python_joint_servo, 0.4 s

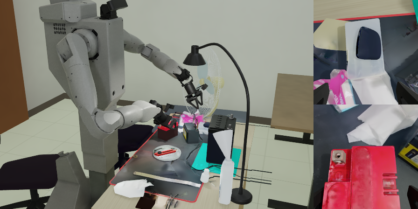R joints -39 -32 85 109 -52 -40 -14, 386 149 68, 26 62 -74, 92 -39 0, 90. L joints 19 67 -41 -117 98 38 -44, 528 301 166, 53 -7 -84, -12 -99 1, 75. Camera 969 -1652 896, -32 88 -34, 94 34 0
right.servo_j([-0.680, -0.555, 1.480, 1.898, -0.911, -0.701, -0.250])
right.gripper.move(0.090)
left.servo_j([0.327, 1.171, -0.721, -2.042, 1.706, 0.671, -0.774])
left.gripper.move(0.075)

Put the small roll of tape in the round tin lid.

right.servo_j([-0.684, -0.596, 1.456, 1.987, -0.946, -0.753, -0.283])
left.servo_j([0.321, 1.171, -0.724, -2.044, 1.701, 0.663, -0.773])
left.gripper.move(0.076)
